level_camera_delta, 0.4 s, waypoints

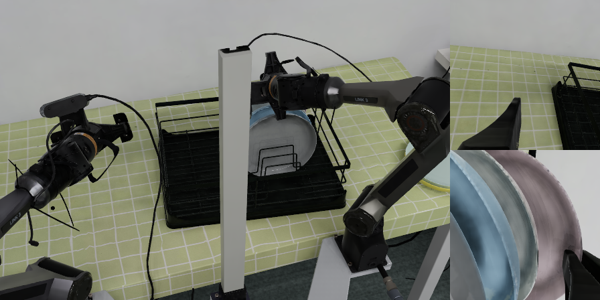R 100 733 1001, -10 51 86, -18 -86 49, 5. L -252 719 827, 1 45 89, 96 -26 12, 100. Camera 957, 0 68 73, 100 0 0

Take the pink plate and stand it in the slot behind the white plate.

R500517502476501496498 L500500500500500500501
